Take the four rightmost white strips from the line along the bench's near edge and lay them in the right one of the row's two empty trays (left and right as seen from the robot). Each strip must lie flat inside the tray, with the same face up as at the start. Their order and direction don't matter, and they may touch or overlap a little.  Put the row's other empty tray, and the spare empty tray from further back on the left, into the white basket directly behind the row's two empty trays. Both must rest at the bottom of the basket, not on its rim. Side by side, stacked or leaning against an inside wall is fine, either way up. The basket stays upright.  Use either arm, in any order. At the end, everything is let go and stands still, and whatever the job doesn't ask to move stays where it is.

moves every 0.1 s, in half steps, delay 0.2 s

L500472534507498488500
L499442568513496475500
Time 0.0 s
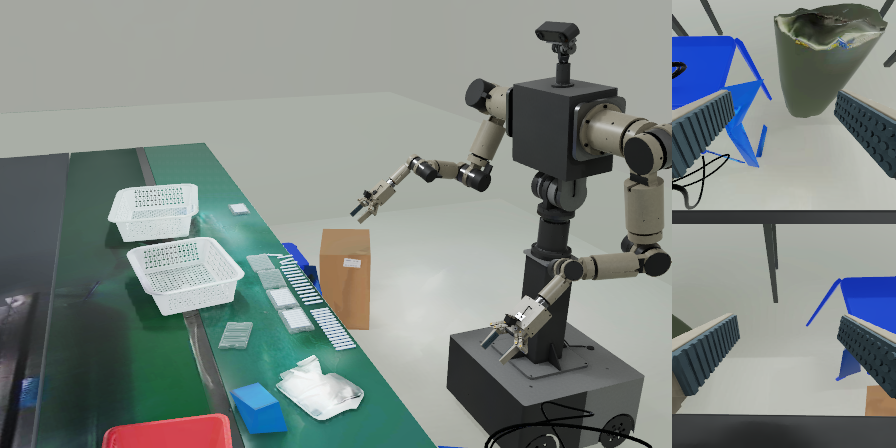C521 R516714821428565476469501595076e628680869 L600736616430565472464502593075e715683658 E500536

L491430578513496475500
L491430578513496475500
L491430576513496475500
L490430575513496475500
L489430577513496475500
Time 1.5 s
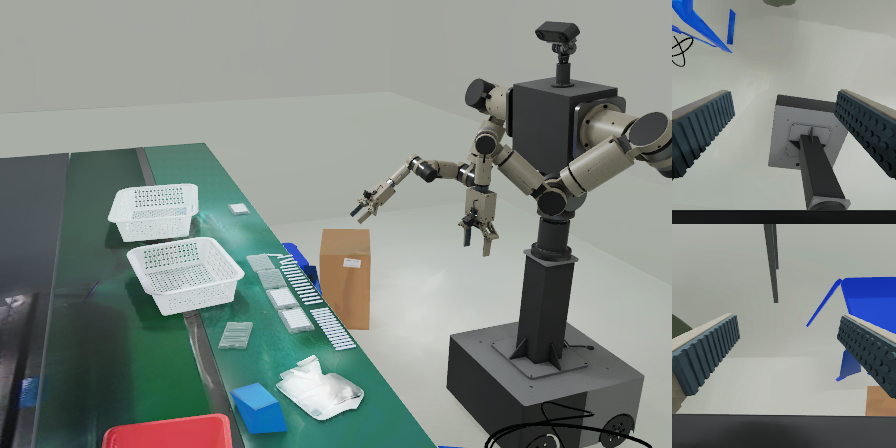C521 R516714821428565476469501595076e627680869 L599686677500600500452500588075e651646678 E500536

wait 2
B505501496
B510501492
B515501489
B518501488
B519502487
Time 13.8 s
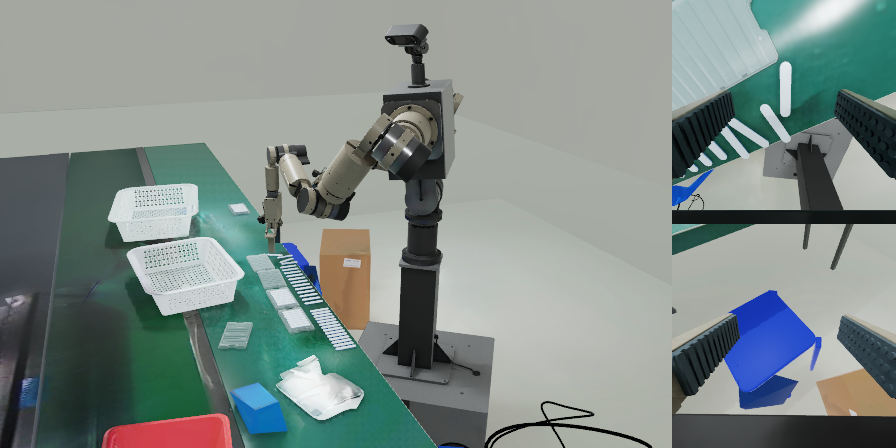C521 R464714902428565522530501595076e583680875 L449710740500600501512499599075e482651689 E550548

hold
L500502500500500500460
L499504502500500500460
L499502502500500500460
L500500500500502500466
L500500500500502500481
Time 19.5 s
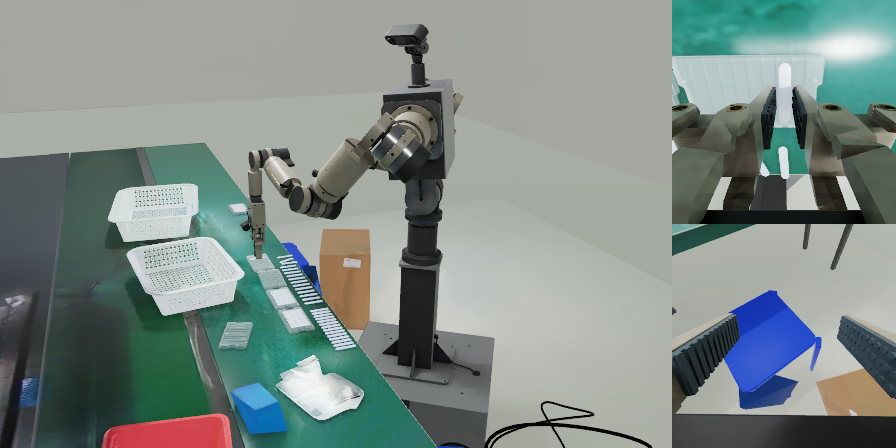C521 R464714902428565522530501595076e583680875 L436710730499600500467500594013e478649683 E550548

L522480510501492498500
L504498505
hold
hold
hold
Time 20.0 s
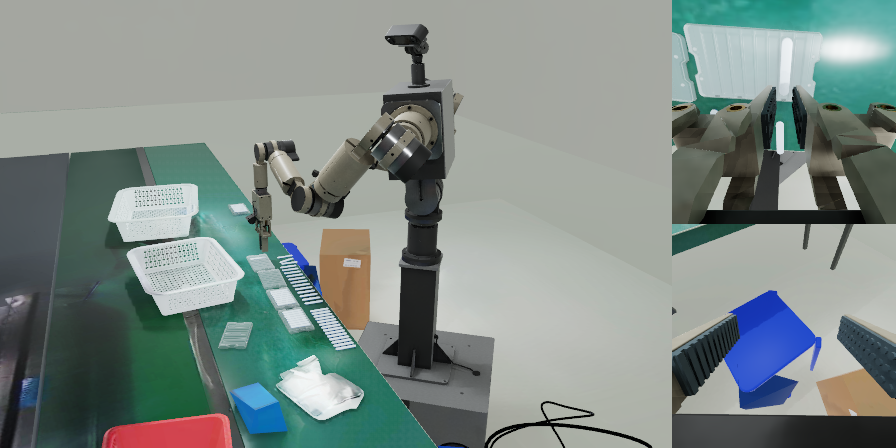C521 R464714902428565522530501595076e583680875 L441706731500600500461500592013e480651685 E550548

L531510512e513518502
L595528531e541550504
L608530533e545554504
L552516516e522524503
L508504503
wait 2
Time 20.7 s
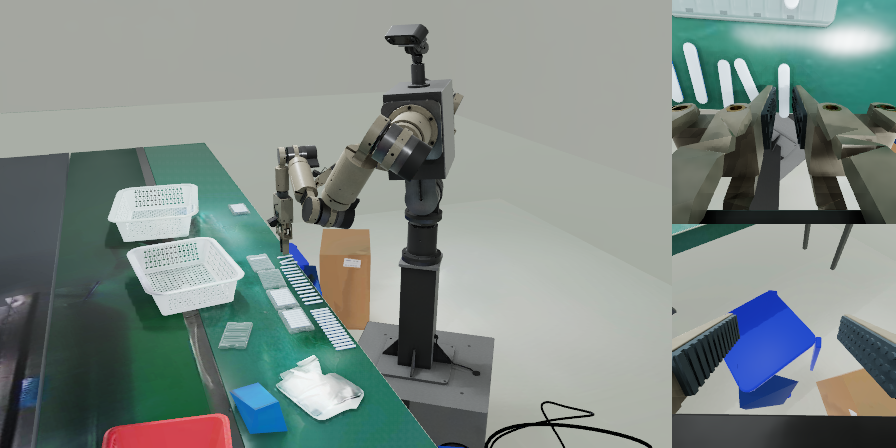C521 R464714902428565522530501595076e583680875 L457710737500600500461500592013e486657686 E550548

hold
L501510498
L501518498
L501516498
L500512500
L500508500
L500504500
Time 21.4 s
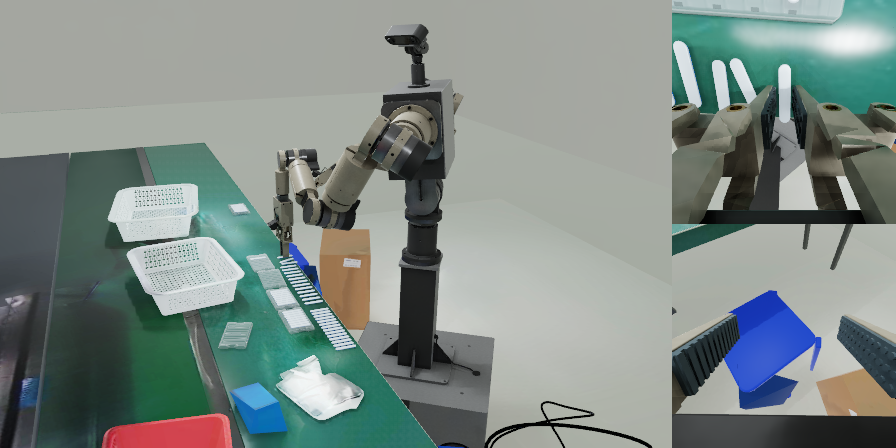C521 R464714902428565522530501595076e583680875 L457713737500600500461500592013e486658685 E550548

L500502500500500500495
L501502498500500500495
hold
L500502500
hold
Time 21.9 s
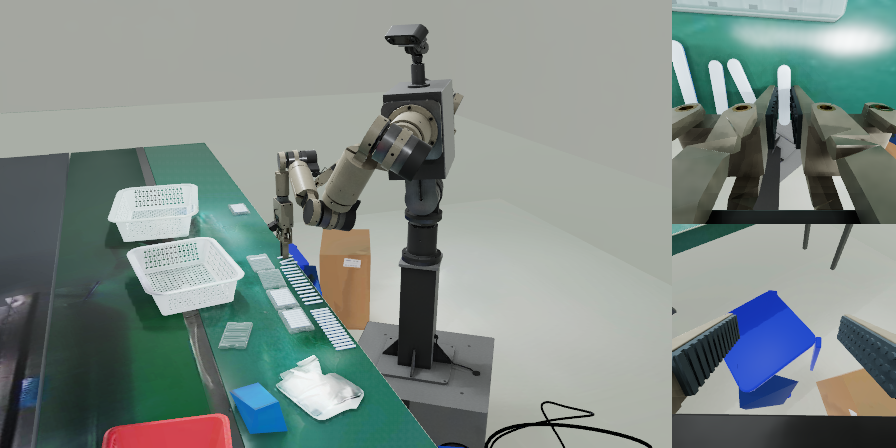C521 R464714902428565522530501595076e583680875 L457714737500600500461500592009e486658685 E550548

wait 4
L500494500
L500486500
L489474495
L479464488500502500500
L469462481
L463464477501502503500
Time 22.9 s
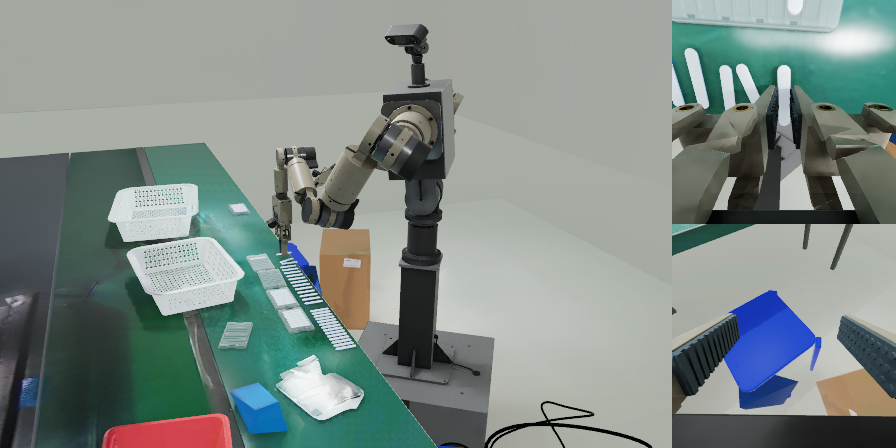C521 R464714902428565522530501595076e583680875 L455709735500600500462500592009e484656685 E550548

L459464475501504503500
L458464473
L476480486
L494496498
hold
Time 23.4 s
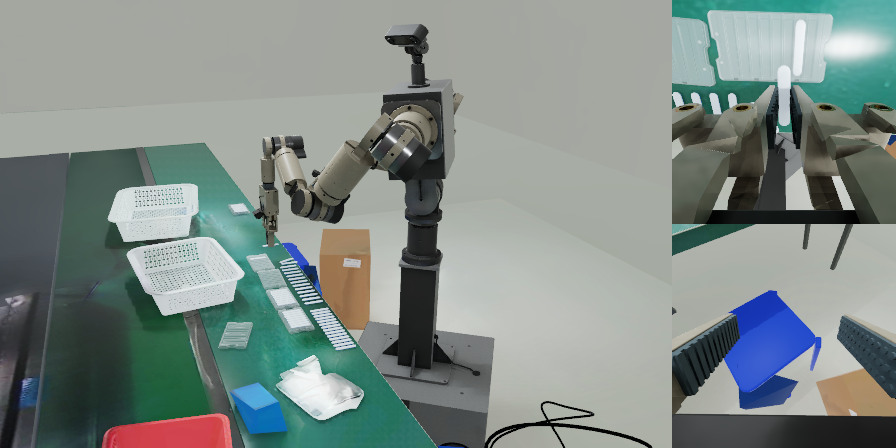C521 R464714902428565522530501595076e583680875 L446700729499600500463499593009e478651682 E550548

hold
L492504494501502498500
L482508488
L479508485
L482514488499502502500
L485520490
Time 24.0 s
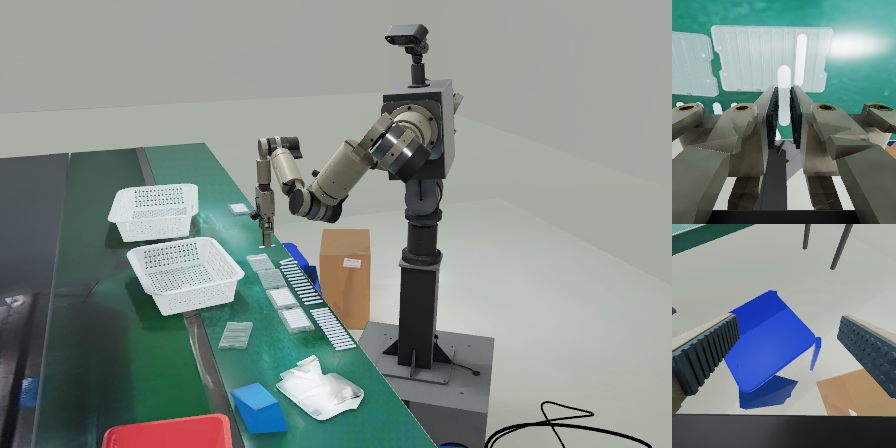C521 R464714902428565522530501595076e583680875 L443702727500600501464499593009e477650680 E550548

L485520490
L487516491
L492518494498502499500
L493522495
L493522495
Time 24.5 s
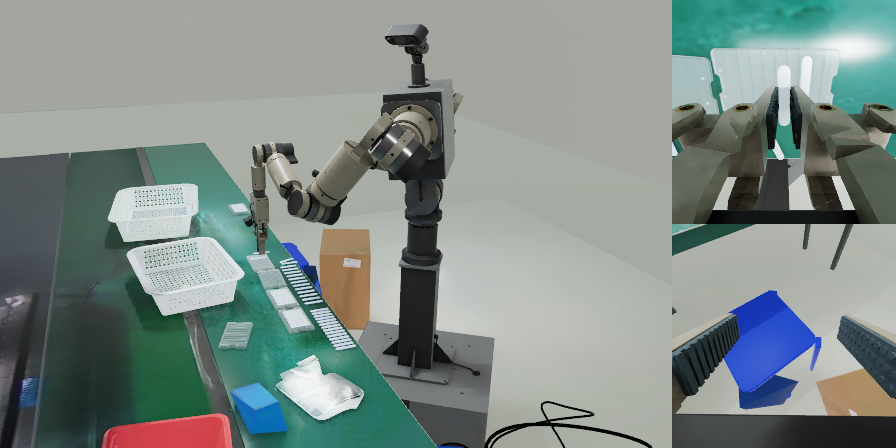C521 R464714902428565522530501595076e583680875 L439707725500600500466500594009e477650678 E550548

L497512498
L498510499
L498514499
L499510497
L501504498
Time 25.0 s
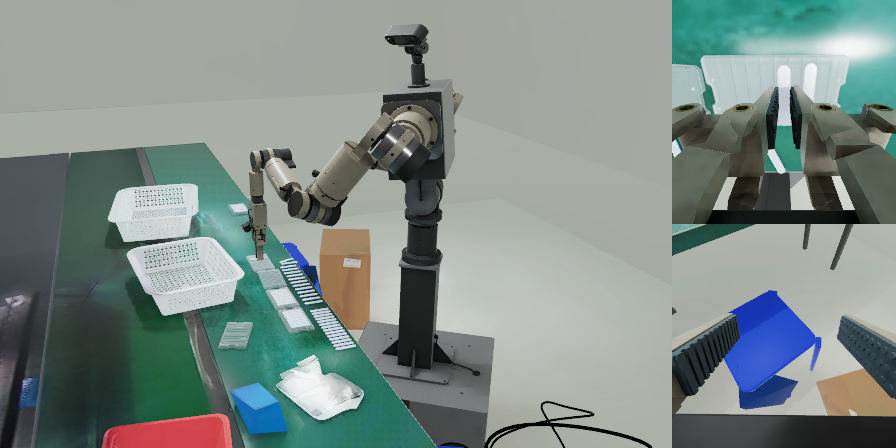C521 R464714902428565522530501595076e583680875 L438711724500600500466500594009e477651677 E550548

L500502500500502500506
L500502500500502500506
hold
hold
hold
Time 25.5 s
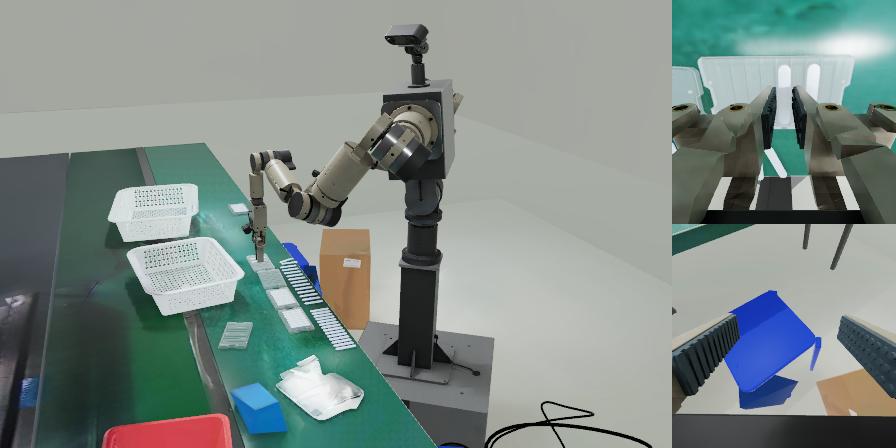C521 R464714902428565522530501595076e583680875 L438712724500600500467500594014e477651677 E550548

hold
L500492500
L500486500
L517474507502482501500
L537462513502466501500
L523480509501482498500
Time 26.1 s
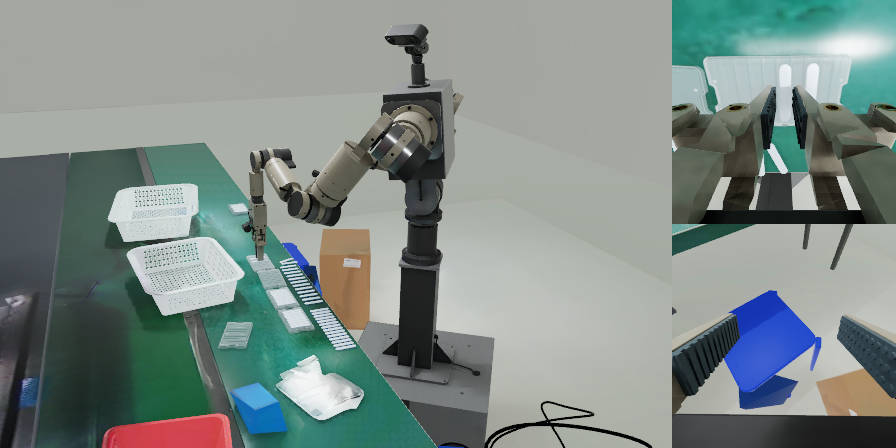C521 R464714902428565522530501595076e583680875 L440708724499600500461500592014e477651678 E550548

L505498503
hold
hold
L511504505500496500500e508508506
L540514513497488501500e528528516
L570522521497480501500e548544526
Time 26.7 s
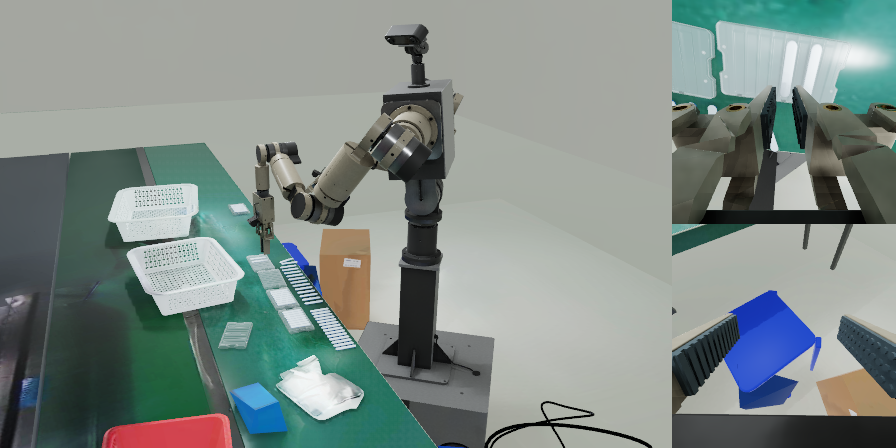C521 R464714902428565522530501595076e583680875 L444706726500600500452500588014e481654681 E550548

L583522528500474500500e561550527
L578516524503476499500e560544526
L552510516504484498500e542528517
L520504506501494498500e515510506
hold
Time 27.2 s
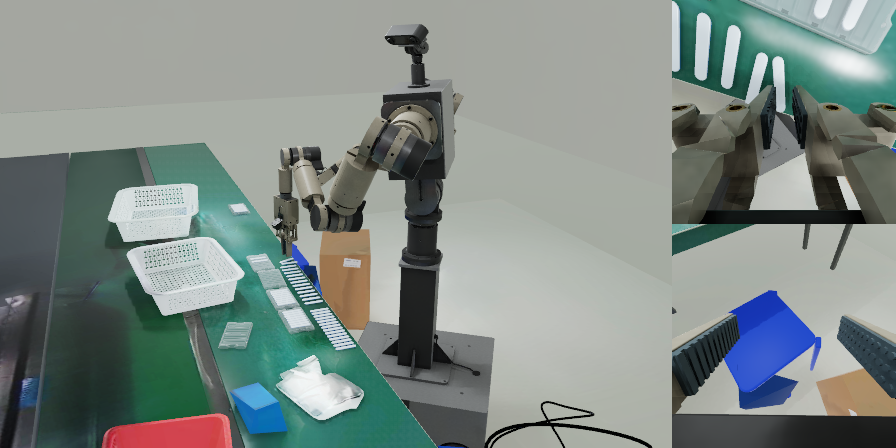C521 R464714902428565522530501595076e583680875 L462710731500600500435500576014e492663686 E550548

hold
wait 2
L500510500
L500520500
L501516498
L501512498
